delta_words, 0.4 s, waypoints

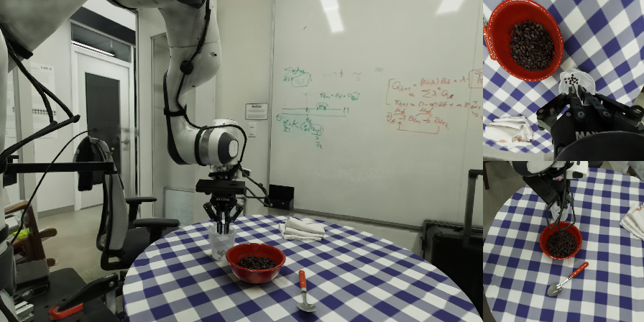R -51 292 771, 0 100 2, -99 -1 15, 14. Camera 374, 0 9 100, 100 -2 0

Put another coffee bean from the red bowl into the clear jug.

R left 2 up 52 near 6 tipnear 1 close 1
